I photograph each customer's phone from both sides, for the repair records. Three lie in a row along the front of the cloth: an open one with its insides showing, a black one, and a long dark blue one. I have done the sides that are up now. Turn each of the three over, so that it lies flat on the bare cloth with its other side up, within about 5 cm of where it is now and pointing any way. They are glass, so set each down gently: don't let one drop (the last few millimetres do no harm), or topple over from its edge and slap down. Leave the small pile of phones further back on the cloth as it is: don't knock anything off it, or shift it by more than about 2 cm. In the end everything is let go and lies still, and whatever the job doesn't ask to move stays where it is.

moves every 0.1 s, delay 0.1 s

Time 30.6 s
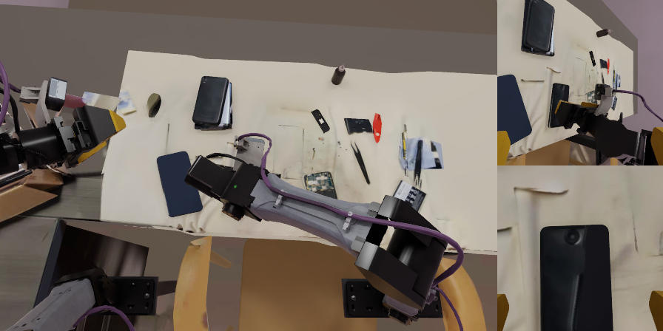C572 R499692305507589546599500485092 L443637309570556545562422501092

R498531503
R497529502
R497528502
R498528500
R499528500
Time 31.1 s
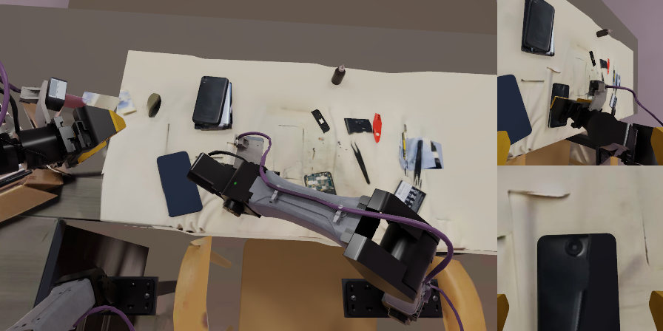C572 R499696307507588546599500485092 L443637309570556545562422501092

R499528500
R499526499
R499524498
R499522496
R499522496
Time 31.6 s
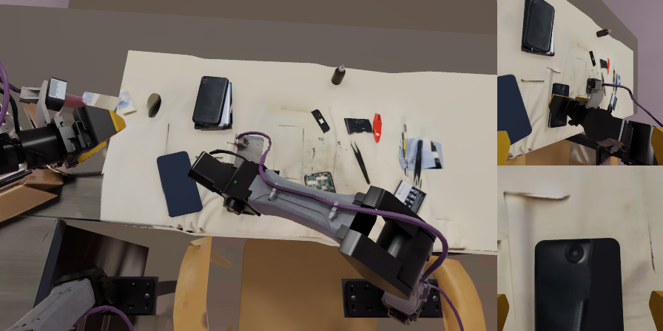C572 R499698309507588547599500485092 L443637309570556545562422501092

R500522496
R500522496
R500518496
R498510497
R497503499
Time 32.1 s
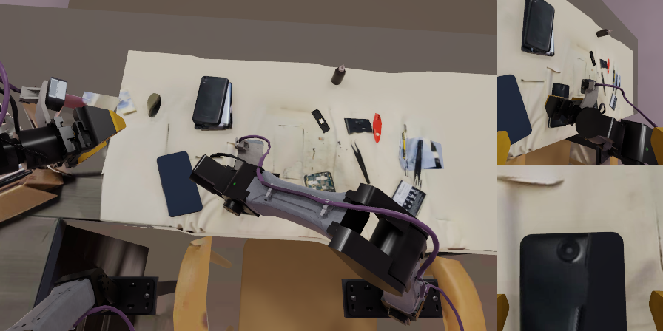C572 R499703308508589545599498486092 L443637309570556545562422501092

R498501499
hold
hold
hold
hold
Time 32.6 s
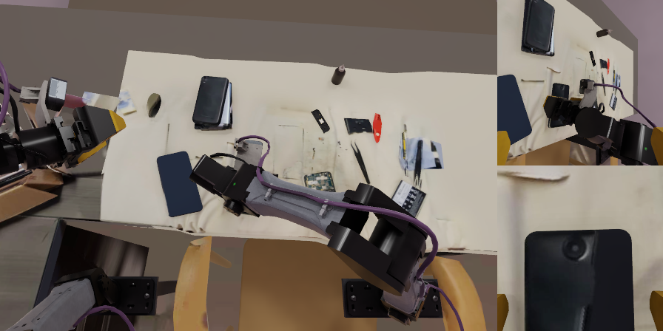C572 R498703308506589544599500486092 L443637309570556545562422501092

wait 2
R501500500500500500464
R501500500501500500464
R501500500500500500480
R501500500500500500487
R502500499500500499487
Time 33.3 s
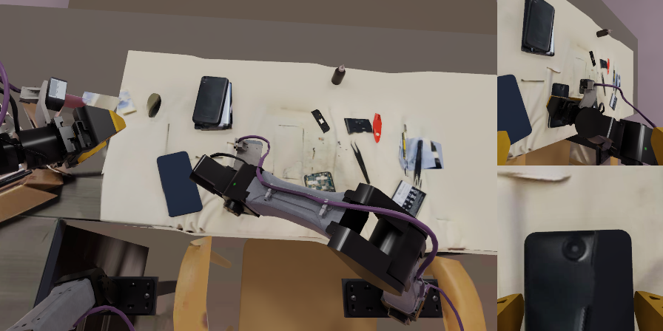C572 R498703308506589544599500486070 L443637309570556545562422501092

R501500499500500500487
R503486500 L503503500499500499500
R504471501 L507505500500500498500
R505465502502500509490 L511510500500499495500
R506459503503500517490 L516510501501499494500
R503455505506499525490 L521510503503499492500
R495454510508499531490 L524509506504499490500
R488455513509498535490 L527510508505498488500
